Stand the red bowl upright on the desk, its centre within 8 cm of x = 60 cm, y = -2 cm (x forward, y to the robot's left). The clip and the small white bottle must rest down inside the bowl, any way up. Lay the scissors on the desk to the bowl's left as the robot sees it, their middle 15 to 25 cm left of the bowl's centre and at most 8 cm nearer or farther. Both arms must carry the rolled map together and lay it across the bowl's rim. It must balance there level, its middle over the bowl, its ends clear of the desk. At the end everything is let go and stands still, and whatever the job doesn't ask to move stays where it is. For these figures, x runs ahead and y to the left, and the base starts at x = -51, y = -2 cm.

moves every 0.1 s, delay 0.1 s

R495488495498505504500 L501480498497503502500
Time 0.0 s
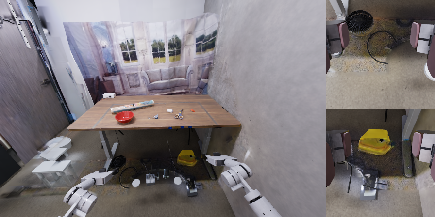C527 R602706422499566575600500501101e614651260 L389729403498568573600501503102e387655240 E500528

R492476489495511509500 L504461495495505505500
R487467488495514511500e490495521 L505447498495506506500
R487465488495515511500e490494524 L506448496494507505500
R489467488495513509500 L505447498495507505500
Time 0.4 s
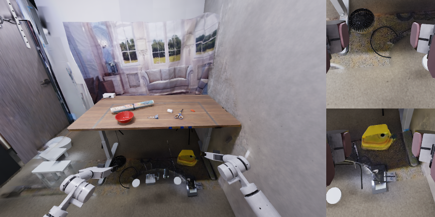C527 R599697417503572570598512484101e609650266 L389714400497574567600508496102e385653247 E500528

R487468490495513509500 L506451496495507505500
R491481494497507505500 L505469499497504502500e680477533
R492481495498507505500 L519478484493504498500e647457538
R492477488496512508500 L523465484492505499500e571449537
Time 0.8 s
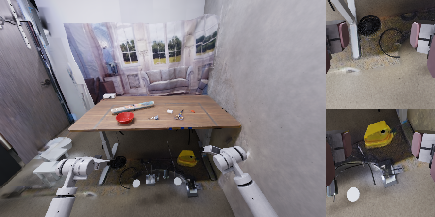C528 R594691408506576565593520468101e599649269 L385701396496577563598516486102e410651256 E500528

R487467487495515509500e487467516 L513446496494506502500
R486466487495516509500e490465519 L505444497495508505500
R487466489496514508500 L506447496494508504500
R486469488496513508500 L508451494493507503500
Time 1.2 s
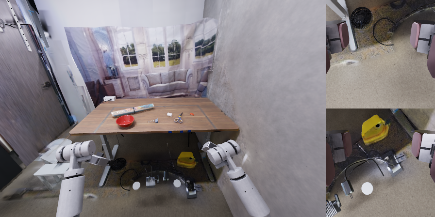C527 R591688410510581557580527447101e594647282 L393693399500585553595517474102e426643280 E500528

R484470488495514509500e488480531 L510452491491508502500
R483468487495514509500e493477534 L512452488489510501500e470473551
R485467488495514507500 L514456489489510500500e466472547
R482469487495514508500 L510462487489509500500
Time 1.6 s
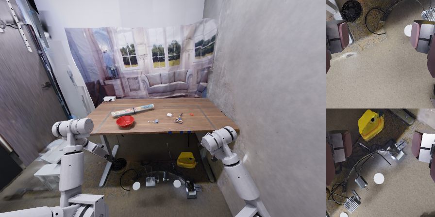C528 R585675399512587548563531429101e587637290 L398673388505592539590513459102e420630295 E500528

R478469487494513508500e489471531 L515465484488509498500
R478470487494513508500e494469531 L518466482487510498500
R480468487494514507500 L518469483487509497500e483462530
R476469485493514508500 L517470483488509497500e481464526
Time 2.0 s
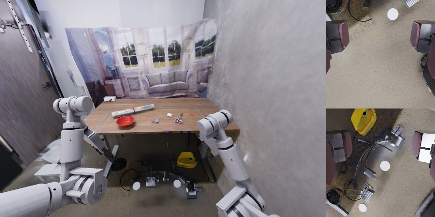C528 R577663392511592538543530415101e581625302 L406660380512597519584501445102e414614310 E500528

R473469485493514508500e486463525 L513472482488509497500
R473469484492514508500e491462524 L516472483488509496500
R477470485493514506500 L517472482488509496500
R477471486493513506500 L517472482488509495500e488464515
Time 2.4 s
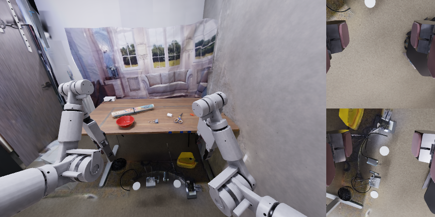C528 R566650385507597525519523405101e574610312 L413648372519598499575485436102e409598319 E500528

R474471485492513506500e498462519 L518473482488508495500e485465513
R476469485492515505500 L515474482488508495500
R479472484496514505500 L516473481488509494500
R489482492494507502500 L509482490494505497500
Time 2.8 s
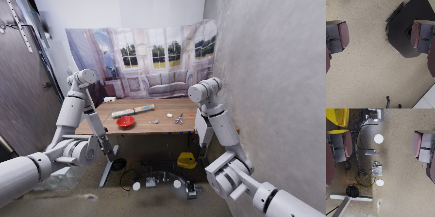C528 R556640378503599514496515401101e572597317 L420638363525594478564467431102e406584324 E500528

R487484490496507503500e506474502 L510483490494504497500
R493486494494506501500 L508489491494503497500e486480500
R487482490496508502500 L510483489493505496500e483472502
R489485492493507501500 L504489491495504498500
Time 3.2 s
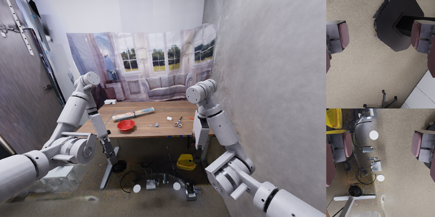C527 R548641375502600508485509401101e570594318 L422639359529590468557457430102e400579325 E500528

R484482488495508503500e501473501 L508484488493504497500
R491485493493507501500 L508489491495503497500
R496492499495501499500 L502495497
R500497500497500499500 Le493497500
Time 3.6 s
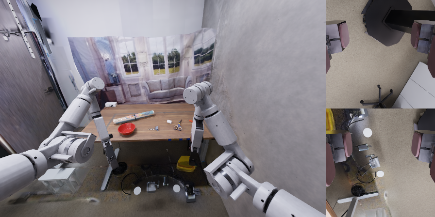C527 R544648371500600502475502403101e569596317 L425646356530587460551450430102e398581326 E500528

R501498499e503504501 Le494501501
Re503509501 L499502500
Re502509500
Re501509500
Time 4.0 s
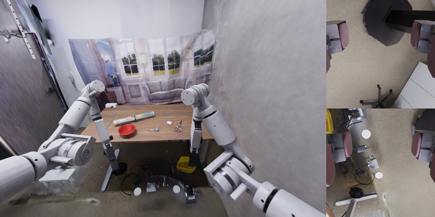C526 R545649373501600501477501403101e571594319 L426647356531587461553450431102e398582324 E500528

B505501500
B510501500
B515502501
B518503501
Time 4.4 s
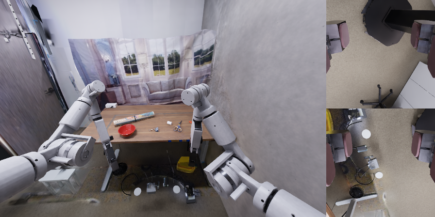C526 R545649373501600501477501403101e571595320 L426647356530587460553450431102e398582325 E500528

B519503501
B519504502
B519504502
B519504502
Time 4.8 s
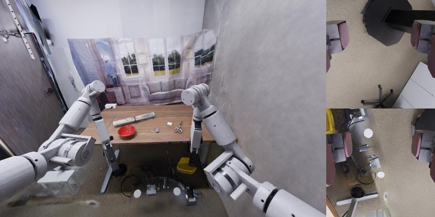C528 R544652373501600501475501403101e569598319 L425651359530587460551450430102e396585328 E500528

B520504501
B520504502
B520504502
B519504502
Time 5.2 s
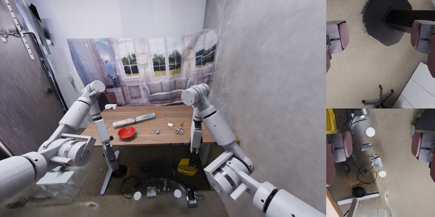C528 R545654373501600501477501403101e571600319 L426653356530587460552450431102e398587325 E500528

B519503502
B519503502
B519503502
B519504501
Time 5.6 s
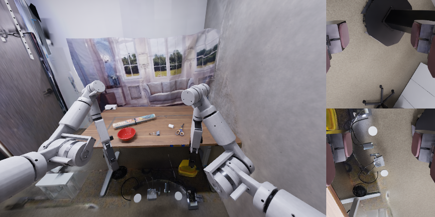C528 R546652372501600501476501403101e572598318 L428651356530587460552450431102e399586325 E500528

B520504501
B520504502
B520504502
B519504502
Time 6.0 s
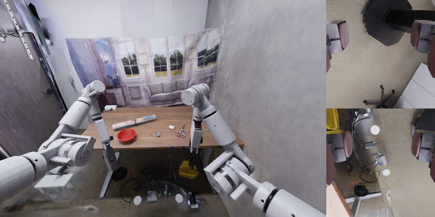C528 R545652372501600501476501403101e571597318 L427650357530587460551450430102e398585326 E500528

B519504502
B519504502
B519504501
B520504501
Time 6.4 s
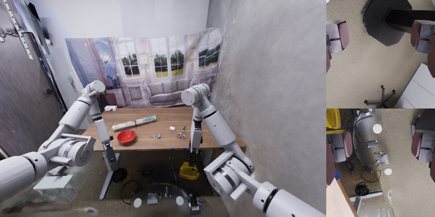C529 R545655371501600501476501403101e571600317 L426653355530587460552450431102e397588324 E500528

B520504501
B519503502
B519503502
B519503502
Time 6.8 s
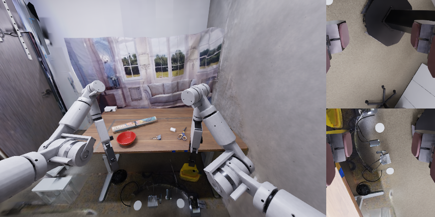C528 R547653376501600501476501403101e572599322 L428652360530587460552450431102e399586329 E500528

B519504502
B520504502
B520504502
B520504502
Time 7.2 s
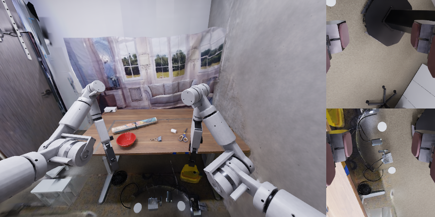C527 R548650379501600501477501403101e574595325 L430648363530587460552450431102e401583332 E500528

B519504502
B519504502
B519504501
B519504501
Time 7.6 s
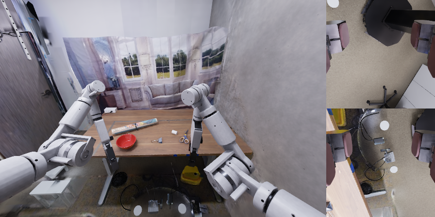C527 R547650377501600501476501403101e573596323 L429649361530587460552450431102e400583330 E500528

B519504502
B519504502
B519504502
B520504502
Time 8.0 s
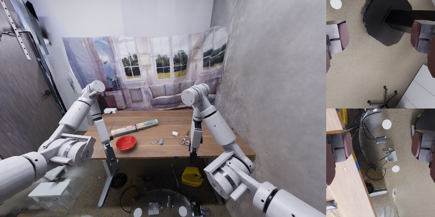C527 R548652371501600501476501403101e574597317 L429650356530587460551450430102e401585325 E500528

B520503502
B520503502
B520503502
B519504501
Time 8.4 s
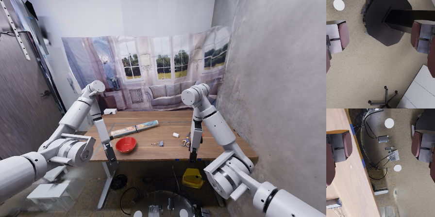C528 R545656376501600501476501403101e571602322 L426655360530587460552450430102e398590329 E500528

B519504501
B519504502
B519504502
B519504502
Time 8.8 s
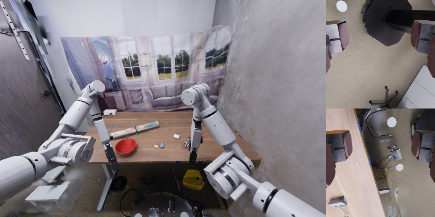C527 R544651372501600501476501403101e569597318 L425650356530587460552450430102e396585326 E500528

B520504502
B520504502
B520504502
B520504502
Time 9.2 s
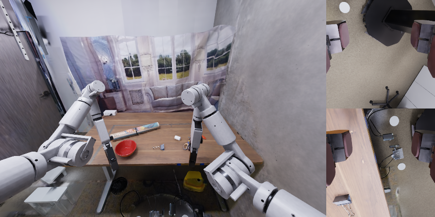C528 R548650373501600501477501403101e574596319 L430649357530587460552450431102e401583325 E500528

B519504502
B519504502
B519503501
B519503501
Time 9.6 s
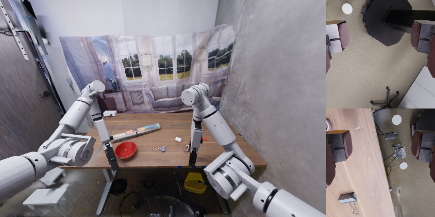C527 R546651373501600501476501403101e571597319 L427650358530587460551450430102e398584327 E500528

B519503502
B519504502
B519504502
B520504502
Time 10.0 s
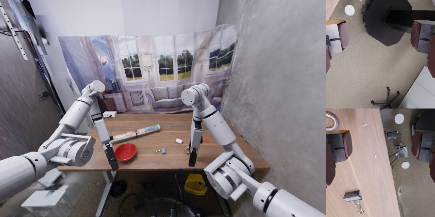C527 R549654371501600501476501403101e574600317 L430653356530587460552450430102e401587325 E500528

B520504502
B520504502
B520504502
B519504501
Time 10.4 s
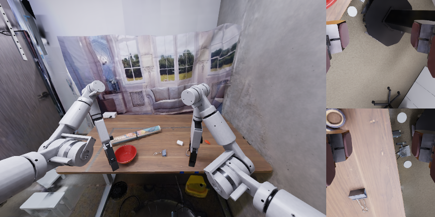C528 R550653372501600501475501403101e575599318 L431652357530587460551450430102e402586327 E500528

B519504501
B519504502
B519504502
B520504502
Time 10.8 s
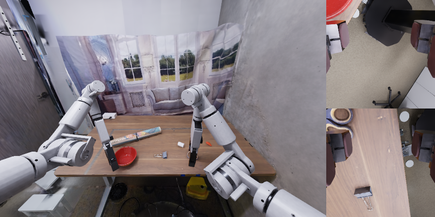C528 R544652373501600501476501403101e570597319 L425650358530587460552450430102e397585327 E500528

B520503502
B520503502
B519503502
B519504502
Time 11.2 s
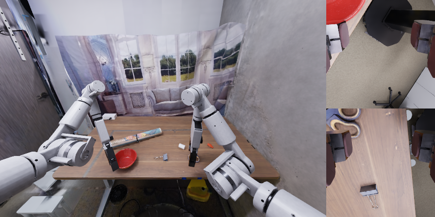C528 R548650375501600501477501403101e574596321 L429649359530587460552450431102e401583328 E500528

B519504501
B519504501
B520504502
B520504502
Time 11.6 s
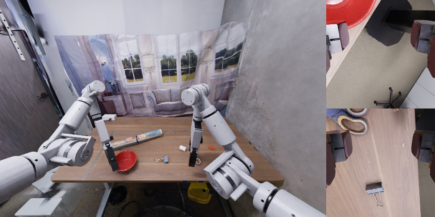C527 R541655374501600501476501403101e566601320 L422654358530587460552450430102e393589328 E500528

B520504502
B520504502
B519504502
B519504502
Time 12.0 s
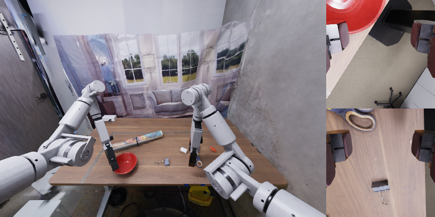C528 R543652371501600501477501403101e569598317 L424651355530587460552450431102e396585324 E500528

B519504501
B519503502
B519503502
B519503502
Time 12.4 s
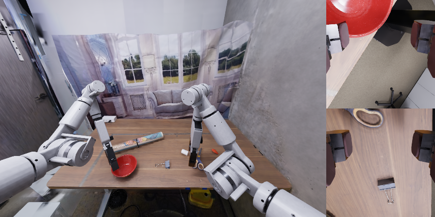C528 R541651371501600501476501403101e567597317 L422650355530587460552450431102e394584324 E500528

B519504502
B520504502
B520504501
B520504501
